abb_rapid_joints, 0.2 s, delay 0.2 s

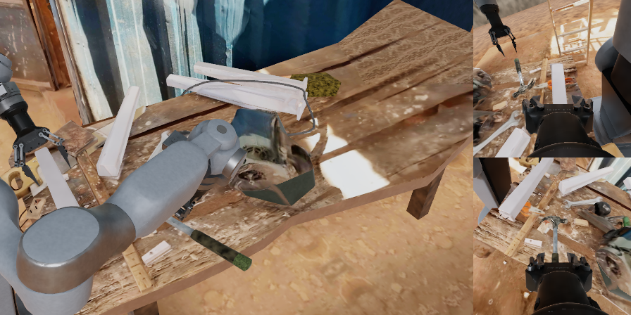R joints 7 18 -54 96 14 5 -72, 425 -298 139, 2 41 -91, 93 34 17, 59. L joints 43 -21 33 -140 -18 31 26, 217 -7 132, 11 -72 -69, -96 9 -25, 84. Camera 61 -996 998, 43 60 -67, 81 -58 0
T_ROB_R: MoveAbsJ [7.2,18.4,-53.5,95.9,14.1,4.5,-72.2], vmax, fine, tool0;
T_ROB_R: g_MoveTo 59.3;
T_ROB_L: MoveAbsJ [43.1,-21.1,33.3,-140.0,-17.8,30.6,26.0], vmax, fine, tool0;
T_ROB_L: g_MoveTo 83.5;

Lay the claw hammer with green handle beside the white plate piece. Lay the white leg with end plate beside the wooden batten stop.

T_ROB_R: MoveAbsJ [7.8,18.4,-54.2,95.9,14.1,4.5,-72.1], vmax, fine, tool0;
T_ROB_R: g_MoveTo 60.1;
T_ROB_L: MoveAbsJ [42.6,-20.2,32.4,-140.8,-18.9,30.8,26.5], vmax, fine, tool0;
T_ROB_L: g_MoveTo 84.3;
